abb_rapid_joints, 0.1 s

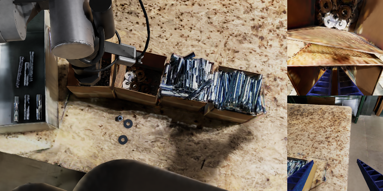R joints -17 -46 -27 -132 -59 91 -81, 437 -313 199, 78 23 -59, 26 -96 -2, 103. L joints -79 69 -67 -114 88 85 99, 340 201 60, 0 0 -100, -96 -27 0, 13. Camera 148 6 737, 24 7 -97, 29 -96 0
T_ROB_R: MoveAbsJ [-17.5,-45.7,-27.4,-132.2,-59.5,90.6,-81.0], vmax, fine, tool0;
T_ROB_R: g_MoveTo 103.4;
T_ROB_L: MoveAbsJ [-78.9,69.5,-67.4,-113.7,87.9,85.3,99.3], vmax, fine, tool0;
T_ROB_L: g_MoveTo 12.6;

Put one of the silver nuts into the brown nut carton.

T_ROB_L: MoveAbsJ [-77.6,68.7,-68.4,-113.1,86.4,84.1,99.5], vmax, fine, tool0;
T_ROB_L: g_MoveTo 0.0;
